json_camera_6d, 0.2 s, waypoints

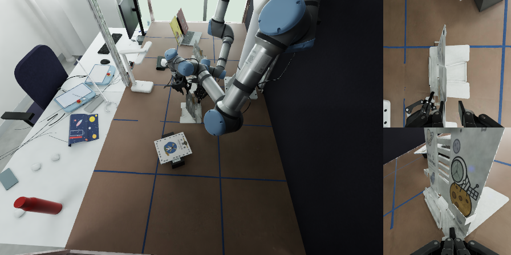R 59 -208 1316, -17 97 18, -80 -24 55, 0. L -46 -251 1171, 22 53 81, -97 11 20, 32. Camera 1008, 0 -55 -84
{"right": {"position": [0.059, -0.208, 1.316], "rotation": [-0.580, 0.056, -0.813, -0.798, -0.242, 0.552], "gripper": 0.000}, "left": {"position": [-0.046, -0.251, 1.171], "rotation": [-0.017, 0.838, -0.545, -0.975, 0.108, 0.196], "gripper": 0.032}}

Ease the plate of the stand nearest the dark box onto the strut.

{"right": {"position": [0.060, -0.210, 1.309], "rotation": [-0.580, 0.055, -0.813, -0.798, -0.242, 0.552], "gripper": 0.000}, "left": {"position": [-0.062, -0.248, 1.175], "rotation": [-0.016, 0.839, -0.545, -0.976, 0.106, 0.192], "gripper": 0.031}}
